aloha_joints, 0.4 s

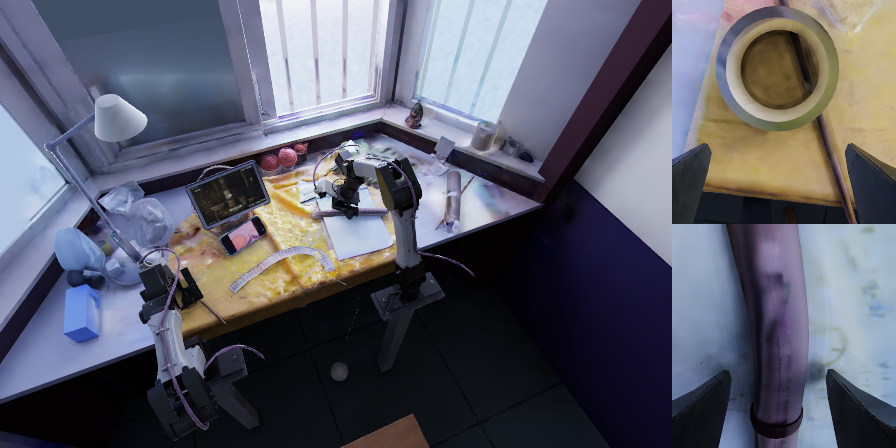R joints 5 114 80 -47 -16 -63, 380 -278 22, 11 29 -95, 94 -35 1, 60. L joints 7 40 27 -36 3 -6, 202 343 81, 65 3 -76, 17 -98 10, 87. Camera -423 92 1101, 56 -22 -80, -37 -93 0
[0.123, 0.701, 0.470, -0.628, 0.050, -0.101, 1.00, 0.090, 1.988, 1.390, -0.824, -0.278, -1.099, 0.69]

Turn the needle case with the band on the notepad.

[0.114, 0.660, 0.440, -0.608, 0.034, -0.135, 1.00, 0.091, 1.988, 1.390, -0.829, -0.278, -1.093, 0.00]
